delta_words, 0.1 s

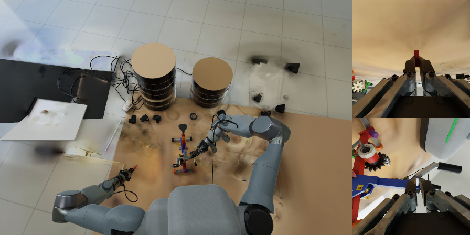R 97 1230 272, -66 52 -54, 5 -69 -72, 9. L -317 1488 237, 40 73 55, -81 0 58, 8. Camera 1517, 0 92 40, 100 0 0

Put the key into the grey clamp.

R right 0 tipaway 0 close 9 L right 10 up 53 away 3 tipnear 2 ccw 2 close 8
